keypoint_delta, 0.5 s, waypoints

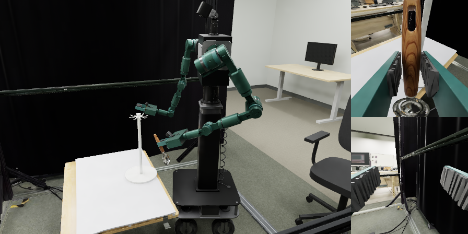R -329 691 2165, -97 -25 0, 0 0 100, 80. L -88 677 1403, -86 40 32, 36 0 93, 25. Base. Camera 957, 0 34 94, 100 0 0

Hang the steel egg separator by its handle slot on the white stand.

R500500500500500500500500500 L492480538478426493494426540 B500500500
